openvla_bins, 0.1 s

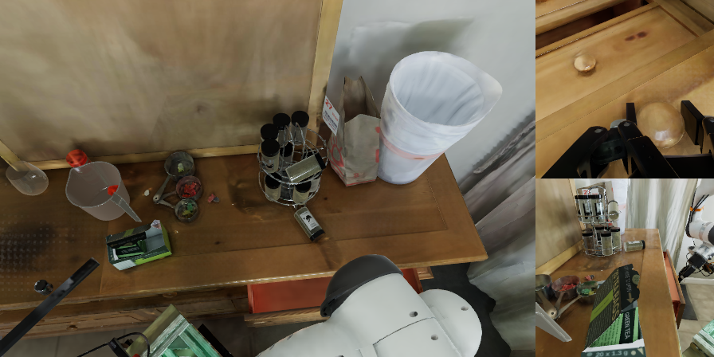R 202 430 1006, -45 -20 87, -86 -17 -48, 43. Camera 896, 0 -49 -87

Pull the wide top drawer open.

129 140 122 128 128 128 8
